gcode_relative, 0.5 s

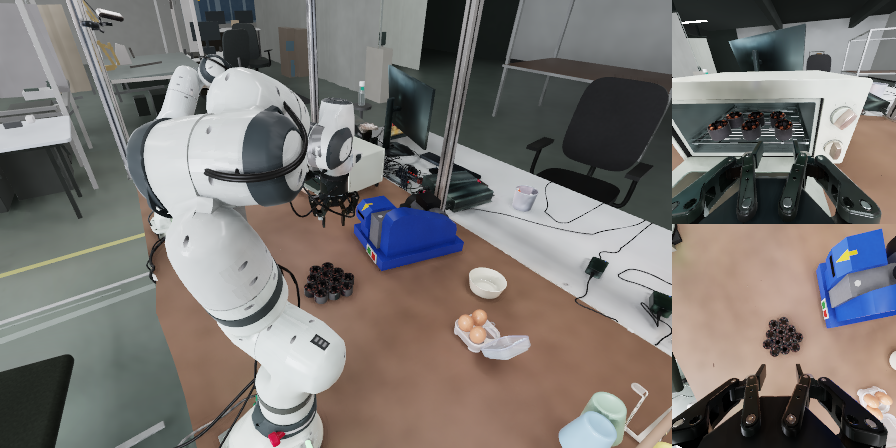R 313 -186 288, 3 9 -100, 94 -35 -1, 53. L 649 453 105, 94 16 -29, 17 -98 1, 52. Camera -126 -927 853, 43 71 -55, 86 -52 0

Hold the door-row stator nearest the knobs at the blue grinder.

T1 G91 G1 X0.0 Y0.0 Z0.0 A0.0 B0.0 C0.0 S52.9
T2 G91 G1 X3.3 Y0.9 Z-0.9 A0.1 B0.2 C0.0 S52.4
